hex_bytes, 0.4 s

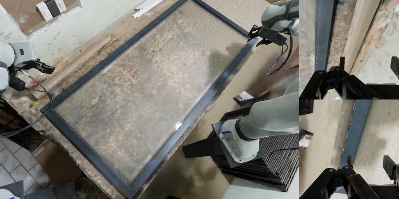R 677 710 659, 2 99 12, -88 -4 47, 53. L -403 691 420, 14 90 41, -88 -8 47, 76. Camera 868, 10 93 36, 99 -10 0

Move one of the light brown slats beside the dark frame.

5EA6F2AEA89A902A0A653574725C558B080B9BB29E
